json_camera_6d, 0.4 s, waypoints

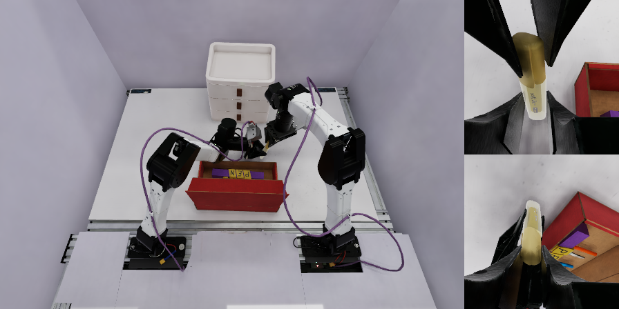R 150 -47 878, 3 48 88, 39 80 -45, 20. L 134 -17 926, 98 6 17, 3 86 -51, 24. Camera 853, -2 -51 -86
{"right": {"position": [0.150, -0.047, 0.878], "rotation": [0.921, -0.355, 0.159, 0.388, 0.804, -0.451], "gripper": 0.020}, "left": {"position": [0.134, -0.017, 0.926], "rotation": [0.179, -0.505, -0.845, 0.031, 0.861, -0.508], "gripper": 0.024}}

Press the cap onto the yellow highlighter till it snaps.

{"right": {"position": [0.148, -0.046, 0.883], "rotation": [0.833, -0.506, 0.224, 0.553, 0.745, -0.374], "gripper": 0.004}, "left": {"position": [0.132, -0.015, 0.929], "rotation": [0.184, -0.519, -0.834, 0.038, 0.852, -0.522], "gripper": 0.000}}
